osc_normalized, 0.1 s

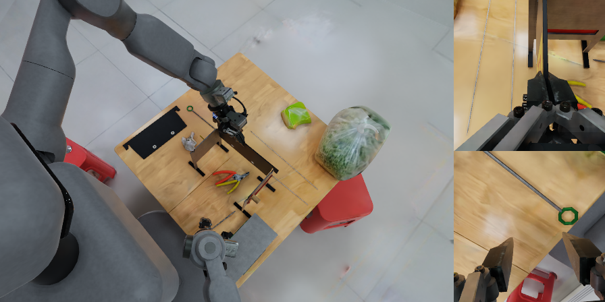R 181 -34 93, 8 29 -95, -79 -57 -24, 52. L 479 66 221, 4 -64 -77, -100 -7 1, 4. Camera 171 -177 1111, 26 28 -93, 73 -68 0

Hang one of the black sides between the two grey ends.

[0.000, 0.000, 0.000, 0.000, 0.000, 0.000, -0.17, -0.001, 0.000, -0.008, 0.000, 0.000, 0.000, 1.00]
